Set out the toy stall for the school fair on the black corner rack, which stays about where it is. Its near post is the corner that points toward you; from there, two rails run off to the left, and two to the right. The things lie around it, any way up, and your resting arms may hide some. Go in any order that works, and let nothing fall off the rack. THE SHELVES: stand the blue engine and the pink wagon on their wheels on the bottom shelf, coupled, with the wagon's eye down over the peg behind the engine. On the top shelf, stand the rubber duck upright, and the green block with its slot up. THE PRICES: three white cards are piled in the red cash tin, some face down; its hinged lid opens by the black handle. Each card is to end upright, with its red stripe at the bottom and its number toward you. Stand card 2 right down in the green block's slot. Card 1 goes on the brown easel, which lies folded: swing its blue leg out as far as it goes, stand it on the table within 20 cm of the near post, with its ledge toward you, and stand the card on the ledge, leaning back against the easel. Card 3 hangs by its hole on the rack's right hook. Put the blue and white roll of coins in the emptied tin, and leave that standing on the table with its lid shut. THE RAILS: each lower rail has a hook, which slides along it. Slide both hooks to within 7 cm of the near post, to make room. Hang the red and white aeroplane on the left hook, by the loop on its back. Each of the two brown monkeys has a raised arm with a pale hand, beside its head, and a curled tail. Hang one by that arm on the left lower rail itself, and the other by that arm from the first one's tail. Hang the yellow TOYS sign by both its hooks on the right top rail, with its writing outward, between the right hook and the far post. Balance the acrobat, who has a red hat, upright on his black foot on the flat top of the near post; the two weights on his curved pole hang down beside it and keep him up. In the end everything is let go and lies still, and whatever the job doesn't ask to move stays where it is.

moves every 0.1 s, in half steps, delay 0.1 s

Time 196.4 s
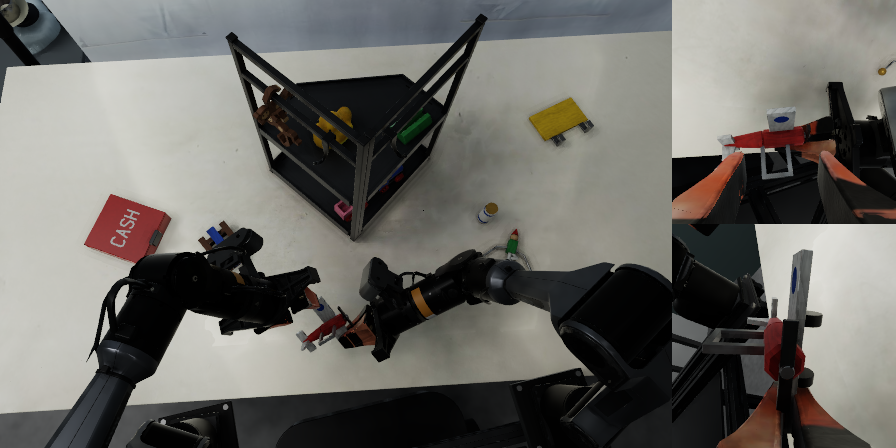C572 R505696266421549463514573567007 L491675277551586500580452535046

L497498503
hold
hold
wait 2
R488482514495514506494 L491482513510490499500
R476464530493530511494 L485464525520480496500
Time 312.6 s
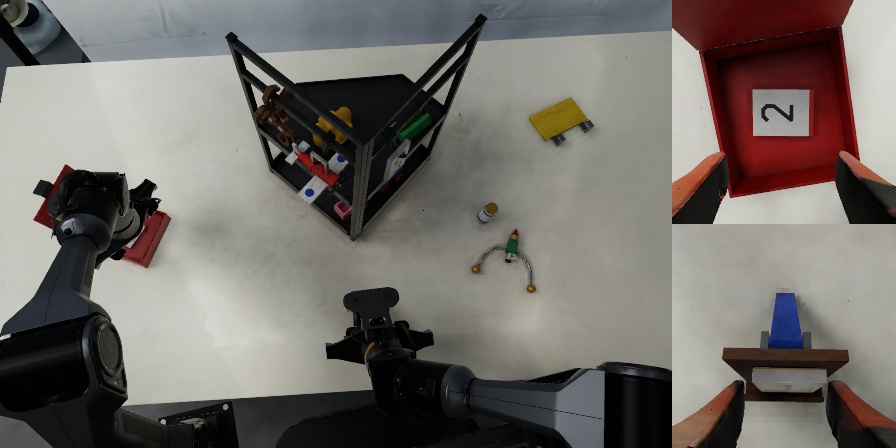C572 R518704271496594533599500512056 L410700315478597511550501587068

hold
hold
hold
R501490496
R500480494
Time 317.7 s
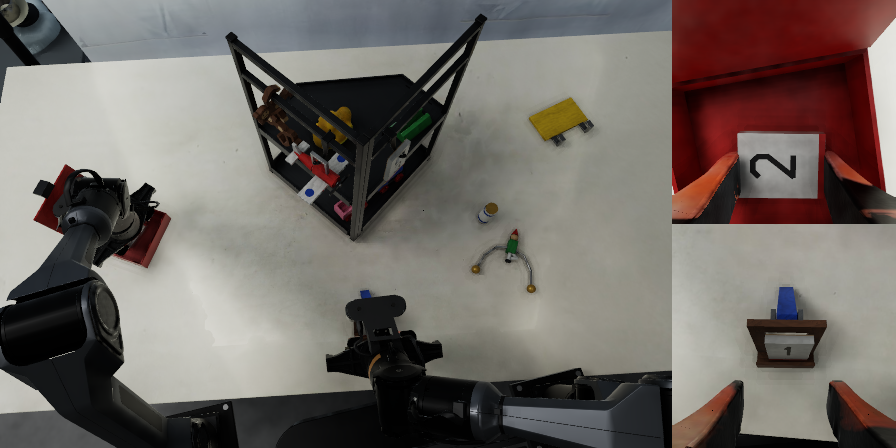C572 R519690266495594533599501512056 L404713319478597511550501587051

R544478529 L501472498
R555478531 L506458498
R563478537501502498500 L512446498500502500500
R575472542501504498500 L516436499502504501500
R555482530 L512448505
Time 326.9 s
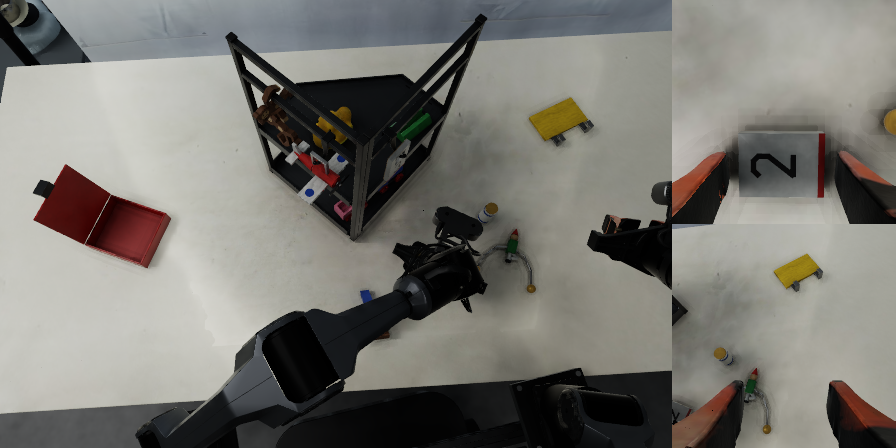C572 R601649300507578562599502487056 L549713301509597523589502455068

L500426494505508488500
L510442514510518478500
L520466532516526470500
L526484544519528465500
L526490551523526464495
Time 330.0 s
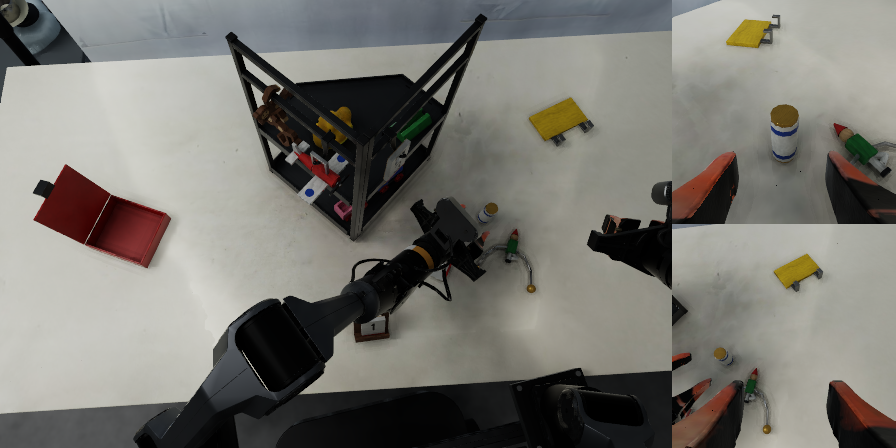C572 R601649300507578562599502487056 L566700319570546555561502421056

L531510520499498498500
L530508518
L528506517
L527508515
L523508514
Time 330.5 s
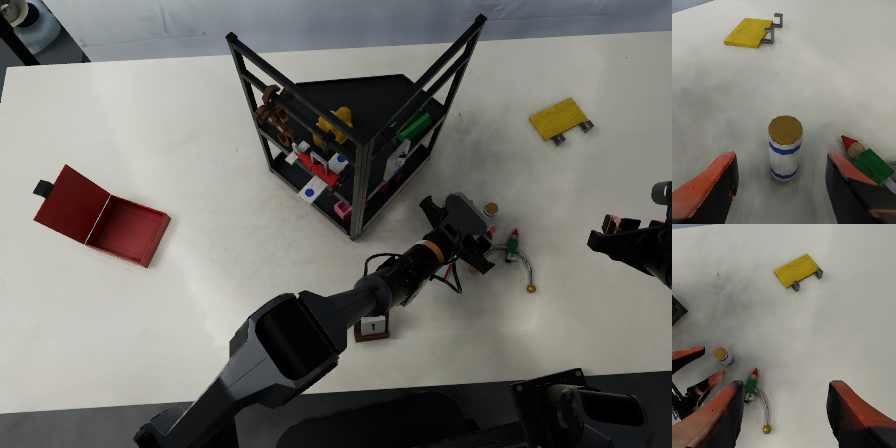C572 R601649300507578562599502487056 L571704323570545556562501422056

L517504509
L517502507
L517502507
L517502509
L517502509
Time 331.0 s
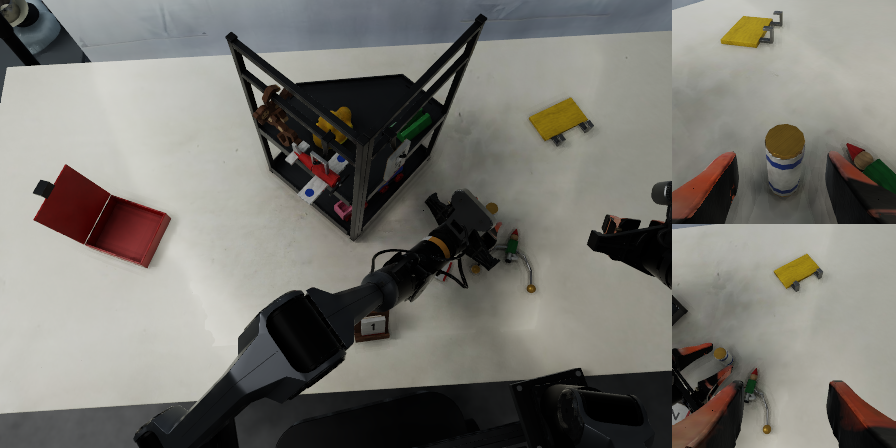C572 R601649300507578562599502487056 L574706325570545556562501422056

L514500506
L509498503
L507496502
L507496502
L506494500
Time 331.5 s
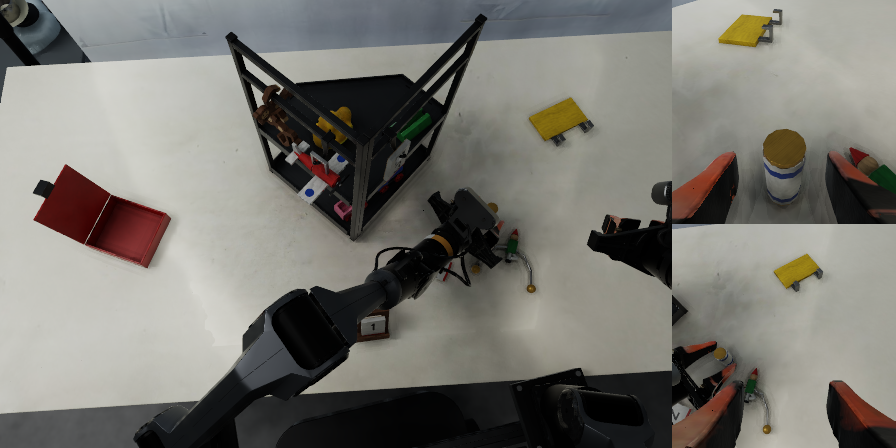C572 R601649300507578562599502487056 L575706326570545556562501421056

L504494501
L504496501
L502496501
L502496501
hold
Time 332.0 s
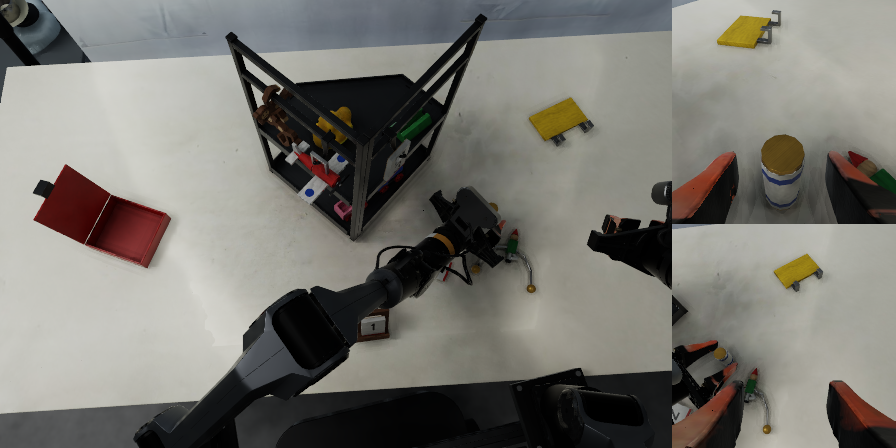C572 R601649300507578562599502487056 L575706326570545555562501421056

hold
L500500500502502499461
L500500500502502499460
L500500500502500499476
L498500501500500500494
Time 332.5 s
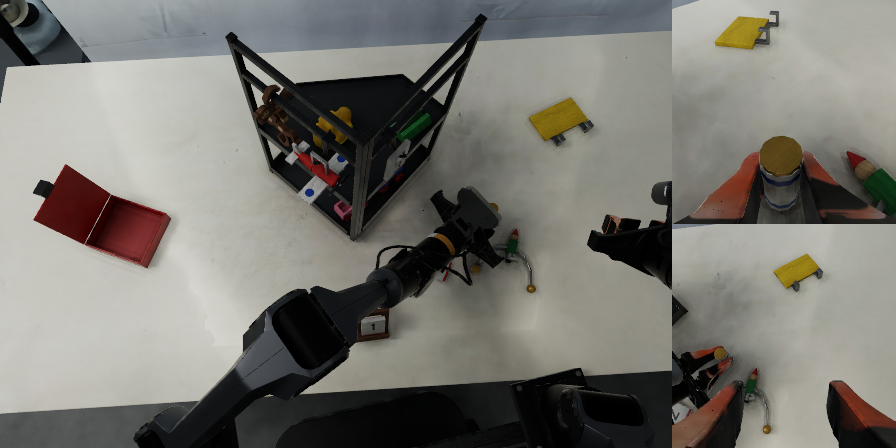C572 R601649300507578562599502487056 L576706326570545555561502421023

L499500502500498500494
L498500501500500500494
L498500501500500500504
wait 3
R482518503491488497500 L498484501
R466538506481476491500 L498468501
R452552506473466487500 L495442497
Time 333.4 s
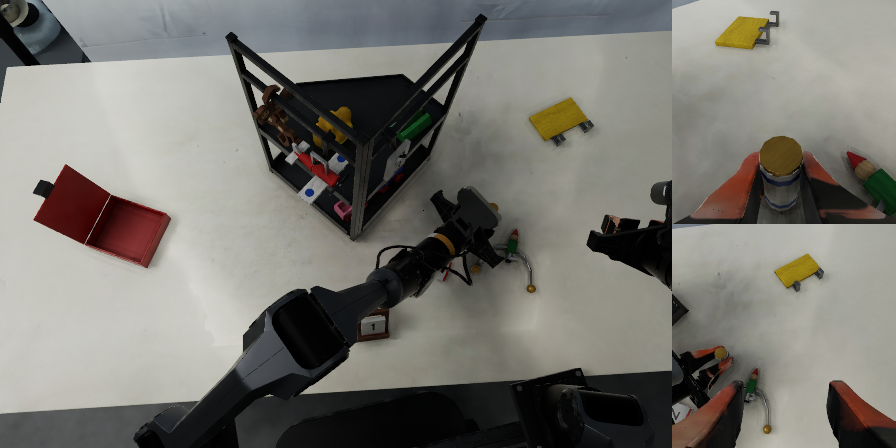C572 R599650301505579561600501491056 L576705326570546555561501421023

R447562505466464485500 L492418494501500502500
R454560501468466484500 L472434475500504508500
R460552499473470485500 L451458456499508517500
R464546498475472487500 L439486441496510522500
R466542498478474488505 L433500437495512525500
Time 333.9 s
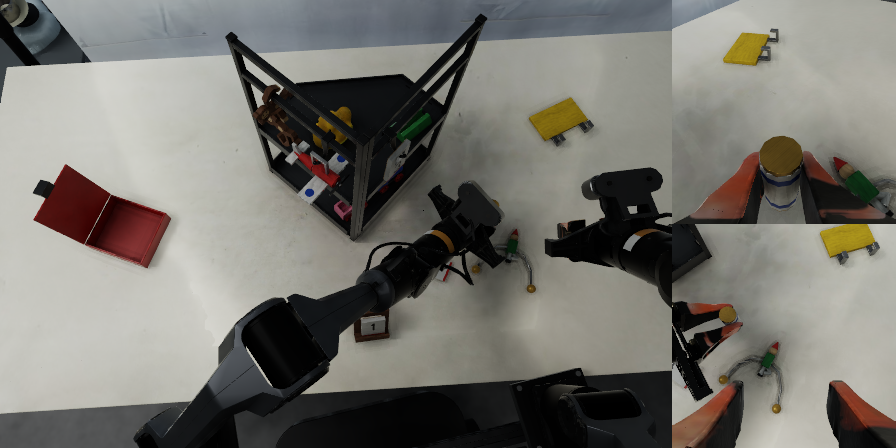C572 R589662303499590544599494514056 L569695321568550553559505419023

R468542497478474488505 L431500437495512525500
R468544497477474486500 L432496439497512524500
R478532496482480489500 L451492456499510517500
R477532494484480488500 L448492459499510517500
R475534493482478489500 L441496457497510518500
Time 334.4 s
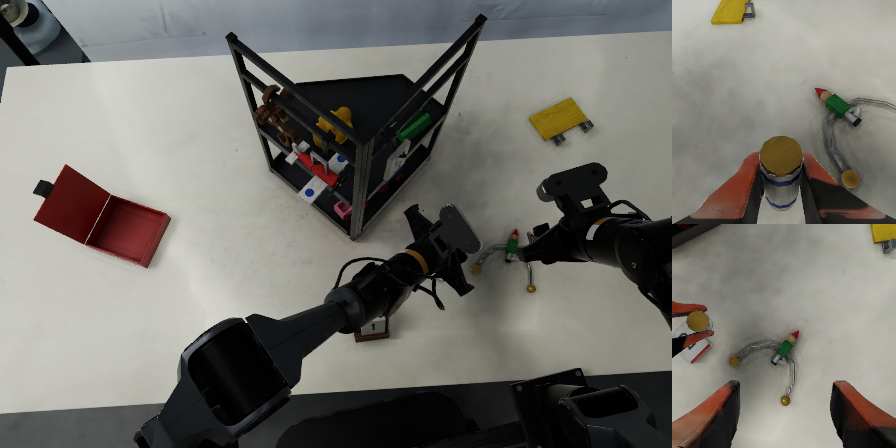C572 R582668303498594533595492529061 L557695309564561546551511415023

R469540495480476487500 L428498448498512520500
R479532494484480488500 L444498460498510515500
R477534492484480488500 L442498465499508517500
R473538493481478487500 L433498466497508518500
R467544493479474485500 L421500459498510521500
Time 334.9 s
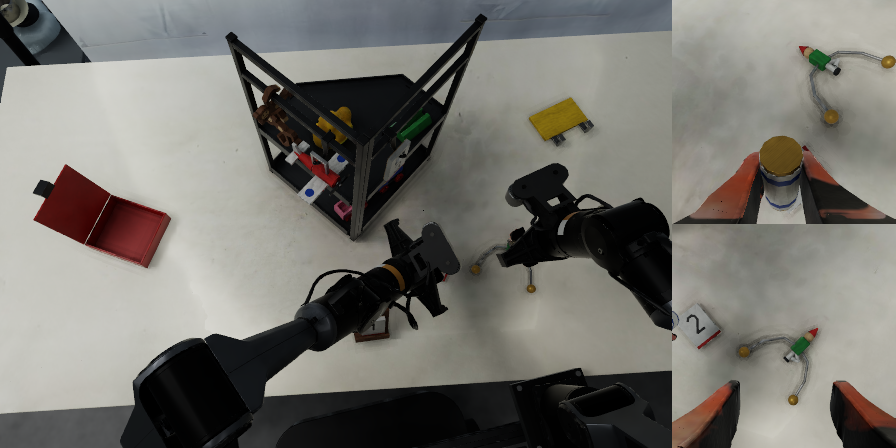C572 R576675303499597523590490543061 L546694300560569541543516411023

R479532494484480488500 L441502472498506515500
R476534490481478487506 L439504477499508517500
R470542490478474484506 L429502478498508520500
R470542490479474485500 L429502479498508520500
R466548489478472484500 L423506481498508521500
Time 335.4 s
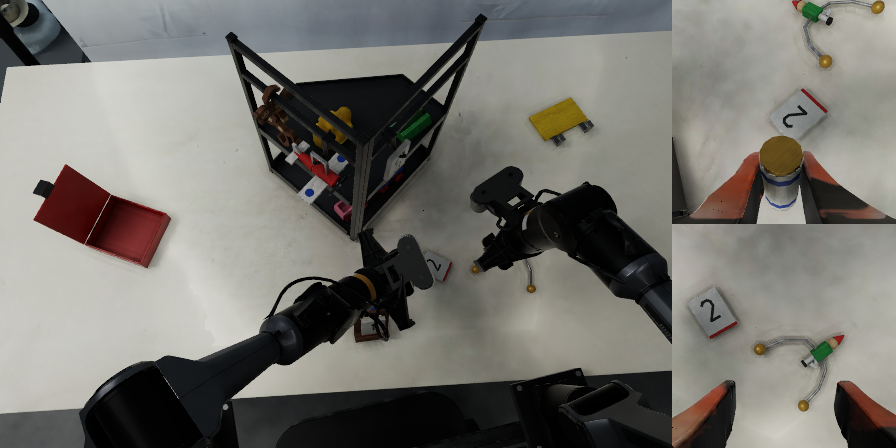C572 R569683303503599511581491557066 L532695295554576537537519409023

R461552489476468482500 L416508483499510523500
R467544487481474485500 L430506488498508520500
R467546487478472484500 L425508493498510521500
R464550486478470482500 L420508497496508522500
R469544488480472483500 L429506498496506520500
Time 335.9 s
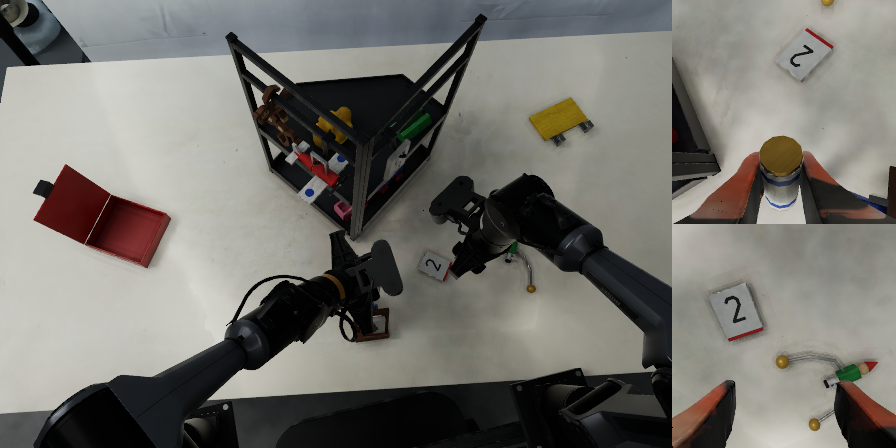C572 R560692303510600500569493572066 L518696294545583534528523407023

R471542486481472485506 L425508500496506522500
R469542486481472485506 L420508503495506525500
R469542486481472485500 L414510505495508526500
R467538489483474484500 L410510506495508526500
R468532491485476486500 L409506511495508526500
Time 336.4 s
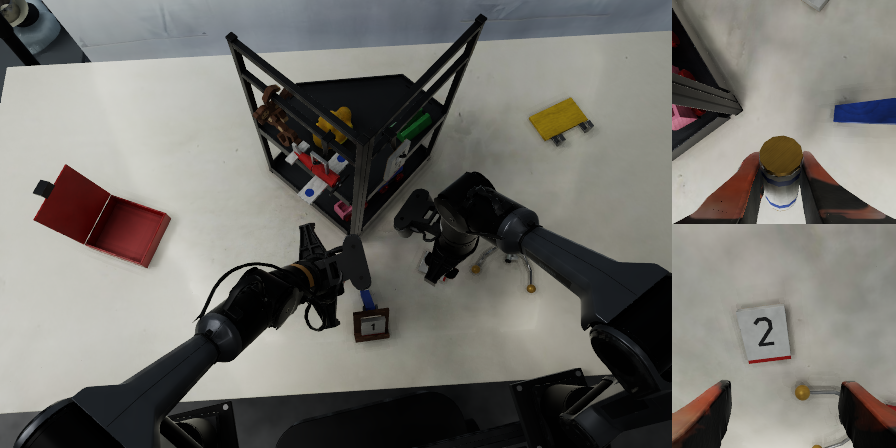C572 R552701303518598491555497584072 L502697296533589531521525405023

R469528493485476486500 L407506511496510528500
R481518491488482489500 L431504508496508522500
R495510489491488490500 L432498510496508520500
R505502490496492493500 L425496516496508522500
R508500491496496493500 L413496518495508525500
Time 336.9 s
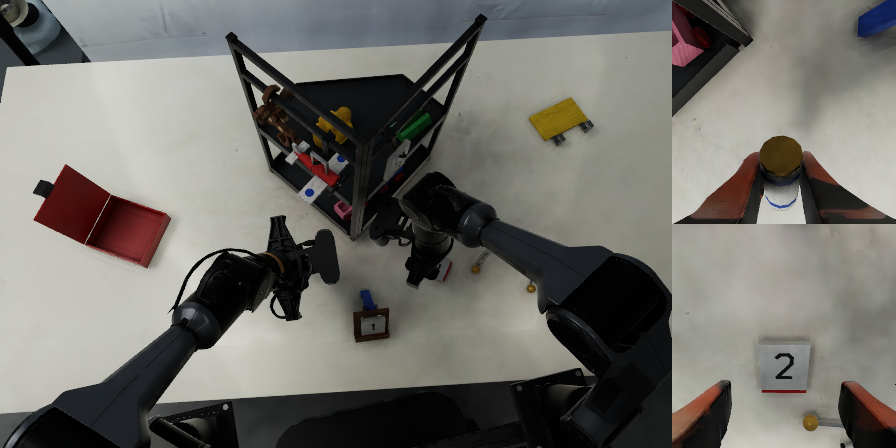C572 R547705303522597488546500589072 L487699299520594527513525404023

R508500491496496493500 L431496512496508520500
R508500491496496495500 L430500511496508520500
R508500491496498495500 L424500512494508523500
R507500494 L413500516493508525500
R505502494 L430502511494506521500
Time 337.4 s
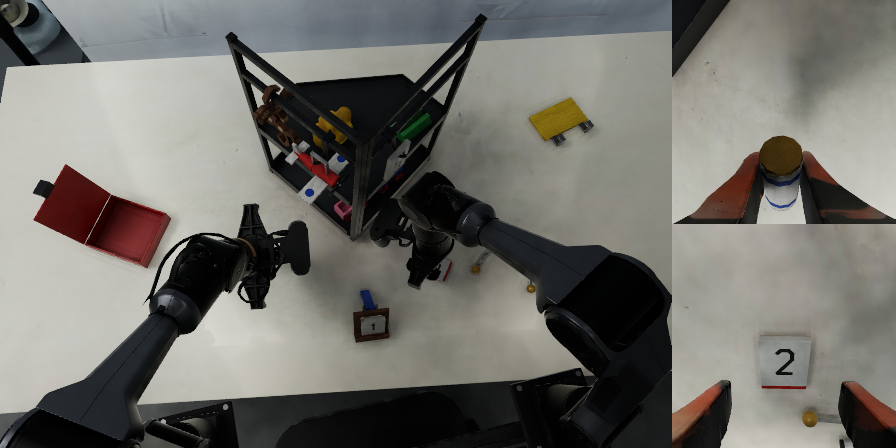C572 R548705302524596487546500589072 L471698303508596525505525403023

L428504509492506521500
L422506511490506524500
L412504514489508526500
L430504509490508522500
L427502507489508520500
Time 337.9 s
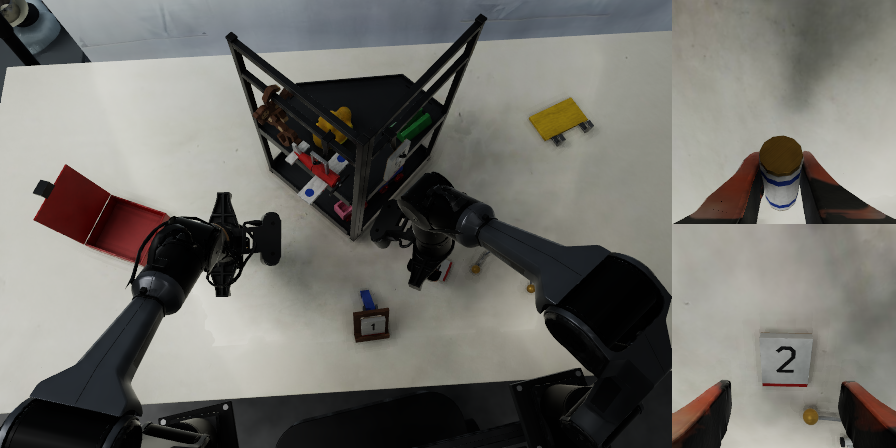C572 R548705302525596487545500589072 L456698306495597523497522403023

L421502509490508522500
L409502511488508524500
L427502507489506520500
L427504507489506520500
L421504509490506522500
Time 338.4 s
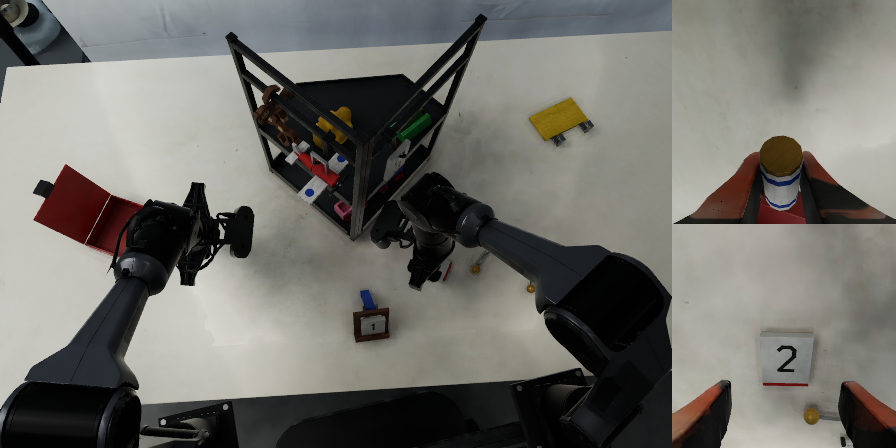C572 R548705302525596487545501589072 L443699310484597519490518402023

L411504510488508524500
L426502505489506520500
L426504505487506520500
L421506507486506523500
L413508509486506523500
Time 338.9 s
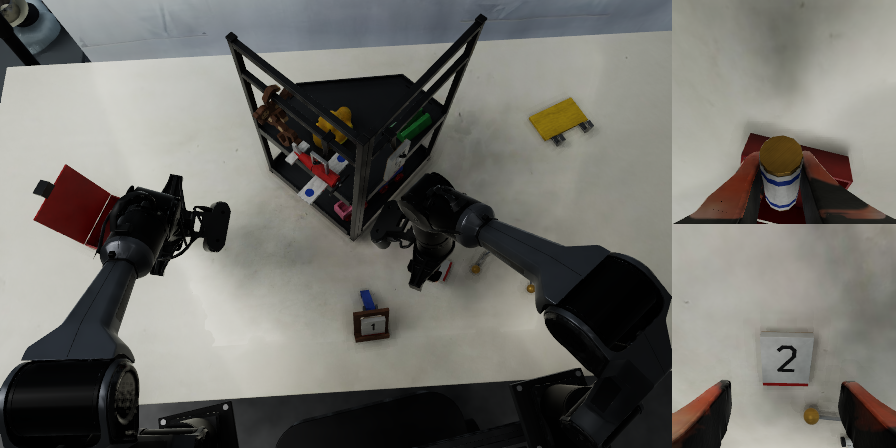C572 R548705302525596487545501589072 L428699314472595517483513402023

L426508503489506520500
L435510501488506516500
L446512502489504514500
L451512502489504514500
L456510501491504511500
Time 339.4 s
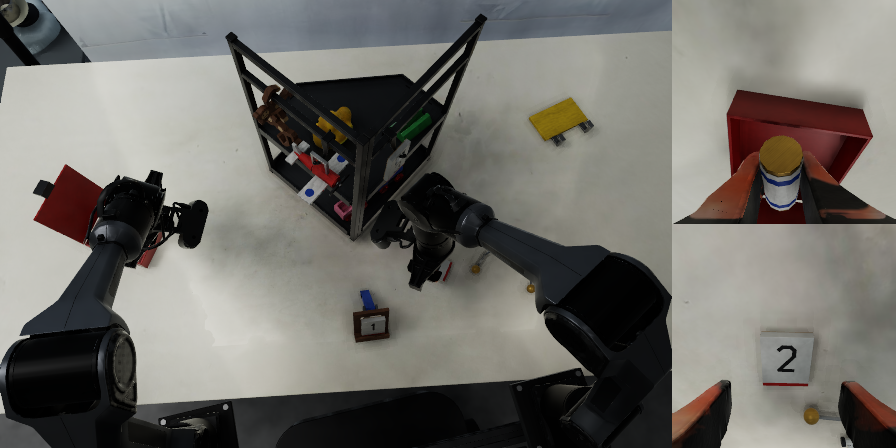C572 R548705302525596487545501589072 L416702315463592513479506402023

L463508501493504511500
L469506501492502509500
L471506500494502508500
L473504502494502508500
L473504500493502506500
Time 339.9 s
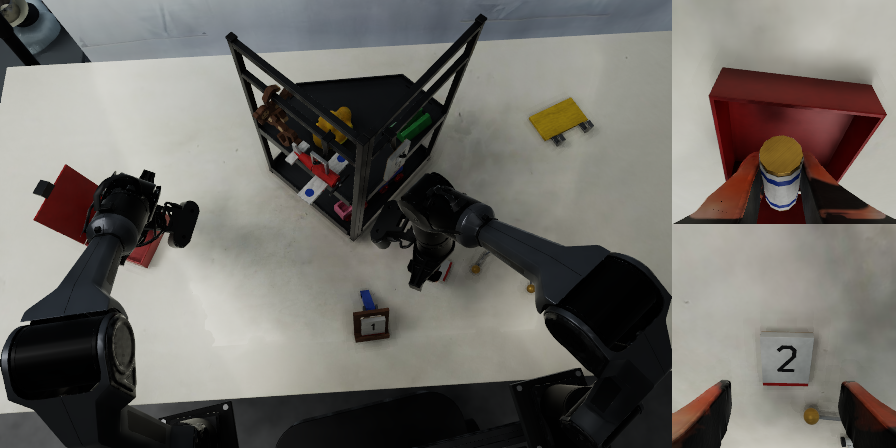C572 R548705302525596487545501589072 L411703316459591511477502403023

L475504499495502506500
L479504498495500506500
L484502496
L491502497
L493500496
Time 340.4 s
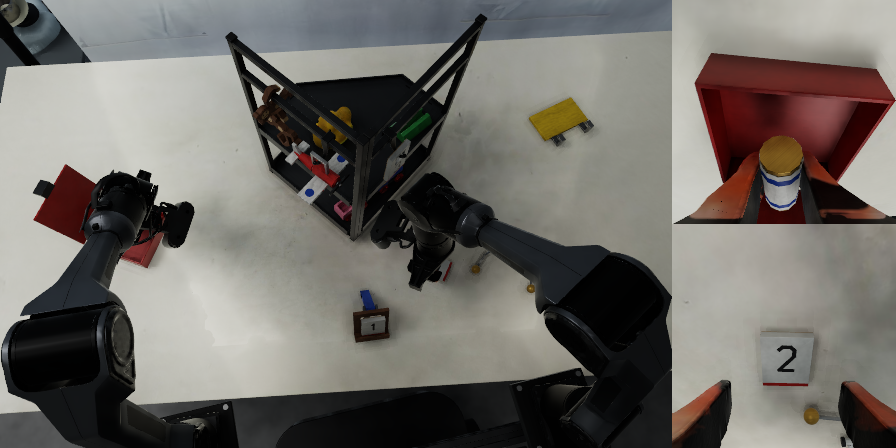C572 R548705302525596487545501589072 L408704317457590511475500403023

L493500496
L493500496
L493500496
L495500497
L497500497
L499500496
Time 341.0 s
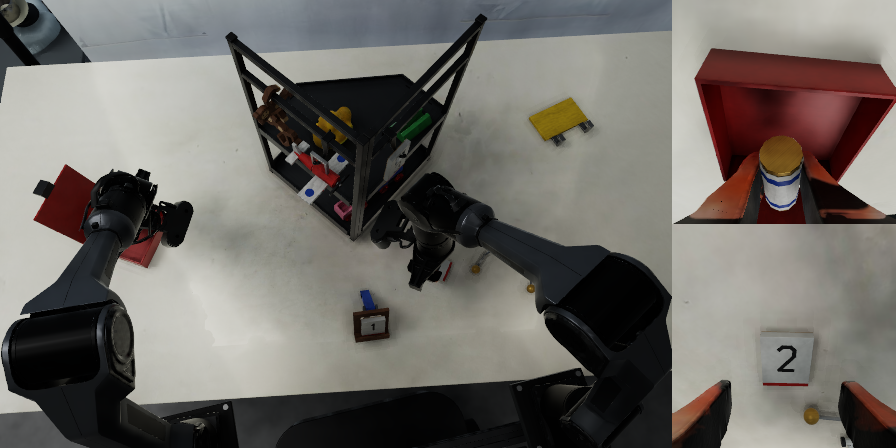C572 R548705302525596487545501589072 L408704317457590511475500403023

hold
hold
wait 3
L497510497
L494518495
L495528497
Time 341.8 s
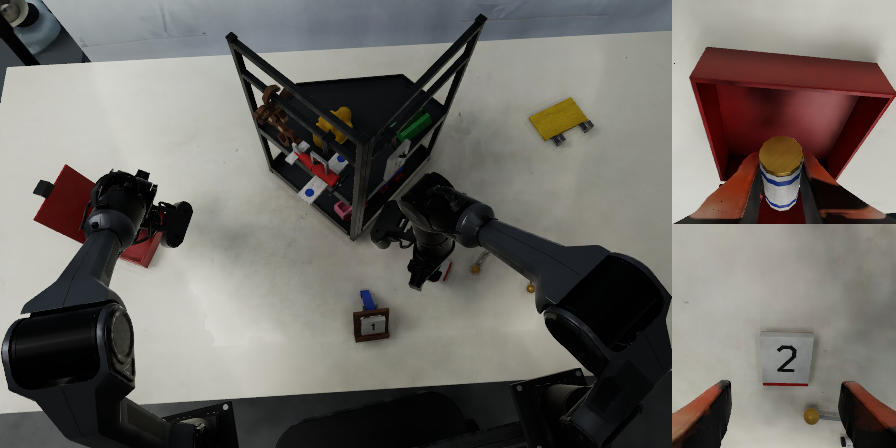C572 R548705302525596487545501589072 L407704316456589510476499403023

L499534496
L504534499
L504524499
L504520499
L504520501
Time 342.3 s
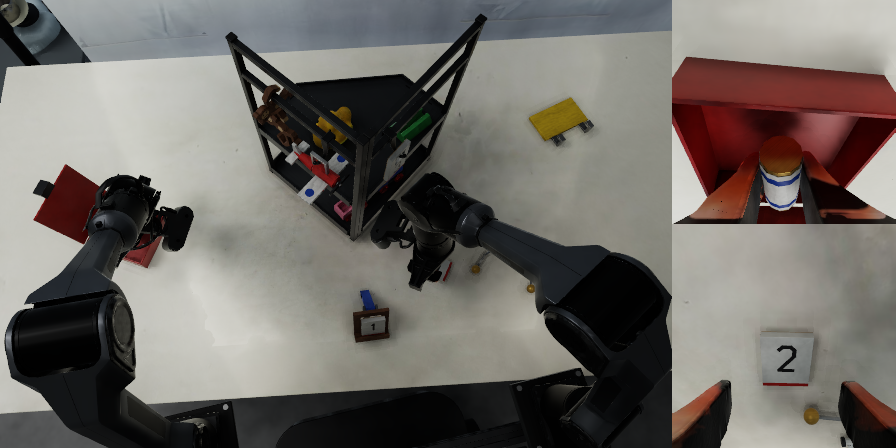C572 R548705302525596487545501589072 L406709316456589509477498403023

L504522499
L504524499
L504522499
L504518499
L506512498
